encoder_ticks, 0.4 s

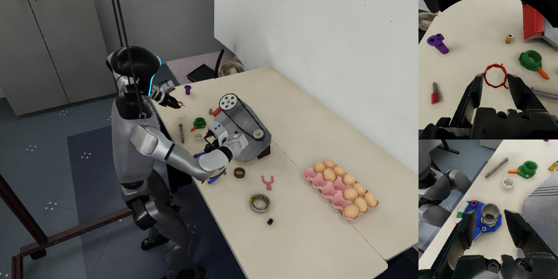R joints -64 -46 51 21 29 -2 82, 250 -34 64, -38 69 -62, 88 47 -1, 47. L joints -75 114 -125 -25 -91 -27 7, 219 302 59, 79 -4 -61, -2 -100 3, 42. Camera -68 -805 863, 28 68 -67, 93 -38 0
1315,1525,2633,2289,2379,2021,2986,47,1197,3349,622,1763,1014,1741,2133,42

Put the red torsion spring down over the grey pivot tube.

1343,1410,2568,2153,2487,2124,2949,48,1125,3379,757,1627,1054,1959,2187,0
